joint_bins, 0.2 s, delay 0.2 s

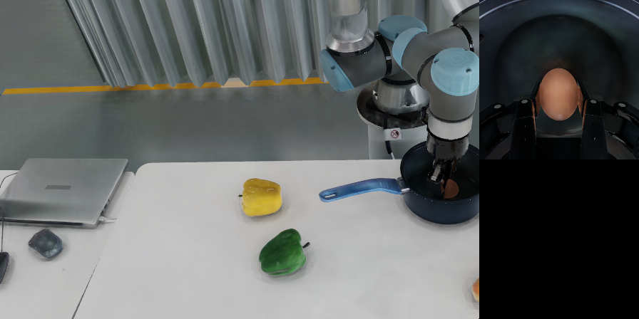R joints 149 -88 -128 -55 90 143, 321 276 28, 0 -1 -100, -100 -10 0, 41. Camera 1058 591 904, -45 -58 -68, -65 73 -19

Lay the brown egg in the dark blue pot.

128 128 128 128 128 128 174
